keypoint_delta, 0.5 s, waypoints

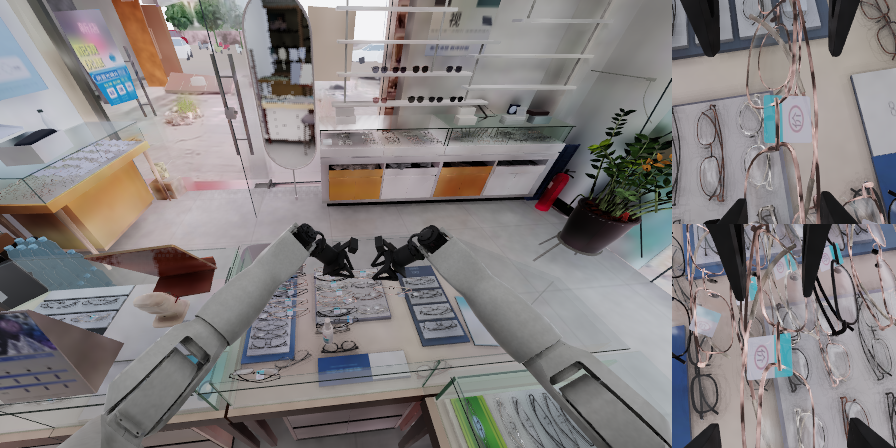R 132 612 501, -71 70 5, 7 0 100, 49. L 51 619 502, 70 71 -4, -7 1 -100, 28. Base. Camera 713, 0 64 77, 100 -1 0

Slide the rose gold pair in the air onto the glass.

R495506500501500512499500488 L500500500500500506499500494 B500500500
